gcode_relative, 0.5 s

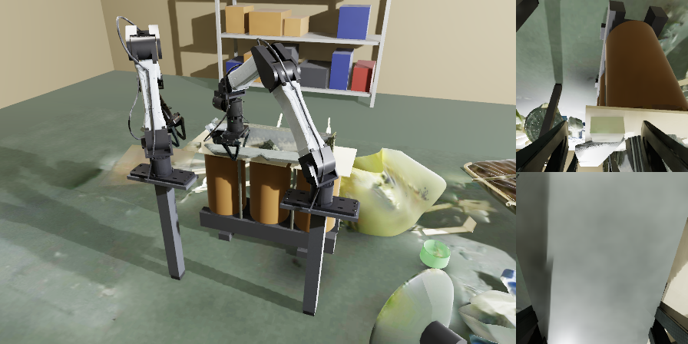R 237 90 430, -2 -4 -100, 100 3 -2, 76. L 234 321 449, 5 -47 -88, 99 12 -1, 63. Camera -820 -340 986, 83 28 -49, 32 -95 0

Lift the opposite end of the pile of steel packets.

T1 G91 G1 X-0.4 Y-0.8 Z-0.4 A0.1 B0.3 C-0.4 S36.1
